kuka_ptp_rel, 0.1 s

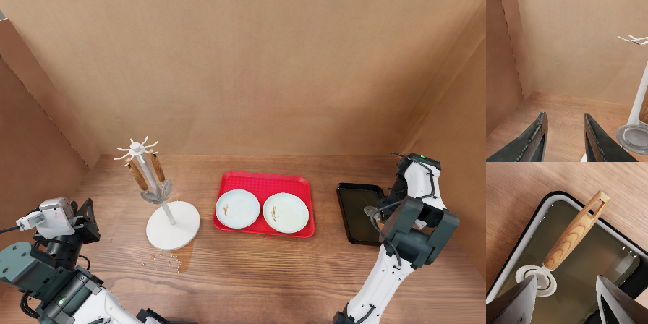R joints -31 129 118 -85 8 118, 339 -495 115, -15 -7 -99, -49 87 2, 52. L joints 65 40 42 -5 51 3, 222 413 359, 97 24 -4, 24 -97 0, 33. Camera -54 8 808, 69 2 -72, 2 -100 -1

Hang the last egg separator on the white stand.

R: PTP_REL {A1 -0.39, A2 -0.50, A3 -3.39, A4 2.90, A5 0.20, A6 -0.16}
R: GRIP(53.1)
L: GRIP(33.2)
